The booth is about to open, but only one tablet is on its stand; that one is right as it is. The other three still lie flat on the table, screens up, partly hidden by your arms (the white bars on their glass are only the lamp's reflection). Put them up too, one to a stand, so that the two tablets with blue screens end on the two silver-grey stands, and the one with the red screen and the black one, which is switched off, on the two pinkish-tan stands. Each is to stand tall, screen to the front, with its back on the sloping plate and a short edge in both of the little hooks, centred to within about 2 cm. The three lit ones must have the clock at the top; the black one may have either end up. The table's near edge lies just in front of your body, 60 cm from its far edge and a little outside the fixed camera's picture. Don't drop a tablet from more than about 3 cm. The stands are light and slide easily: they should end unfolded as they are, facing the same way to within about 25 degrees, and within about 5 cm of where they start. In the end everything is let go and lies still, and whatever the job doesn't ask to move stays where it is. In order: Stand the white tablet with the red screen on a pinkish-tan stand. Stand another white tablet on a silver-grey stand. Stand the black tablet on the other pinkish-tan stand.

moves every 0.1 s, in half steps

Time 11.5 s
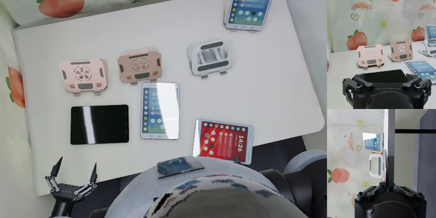C579 R563748260480499598499600500007e602662175 L442714251515531594599501484102e450620130

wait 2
R500492502
R500486502
R488478508502496498494
R478474512505492497494
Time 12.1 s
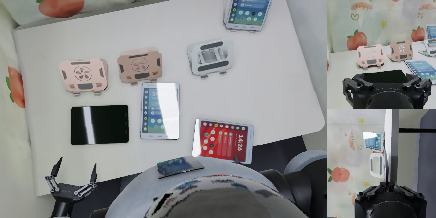C579 R562746260479499598500600501007e604661175 L442714251515531594599501484102e450620130

R459460526509484495494
R448452532509478493494
R432440545514472490494
R418434553516466489494
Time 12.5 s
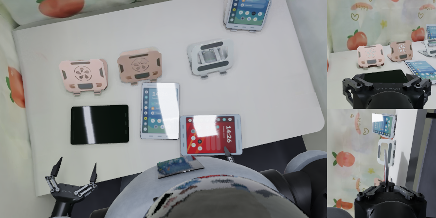C579 R550737267462495592506600508007e610659178 L442714251515531594599501484102e450620130

R424442552516470490494
R437454548513476494494
R440464543511478494494
R463474528509486495494
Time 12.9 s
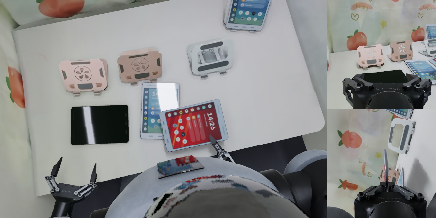C579 R538729275447491584509598517007e618660184 L442714251515531594599501484102e450620130

R462474530509486495494
R448476532509480493494
R440466545513476492494
R460476530509486495494
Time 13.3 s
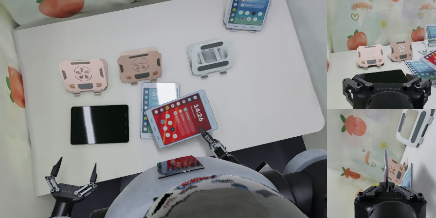C579 R529726282436489576512596523007e622662190 L442714251515531594599501484102e450620130

R461476528509486495494e505514519
R448480532509480493494
R443470547513478492494
R464476534509488495494
